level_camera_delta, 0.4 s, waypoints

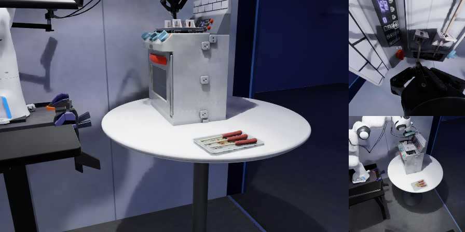R 2 -78 1396, 3 86 51, -95 18 -24, 4. Camera 367, 0 29 96, 100 0 0

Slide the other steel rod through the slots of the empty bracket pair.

R500498498500500500496
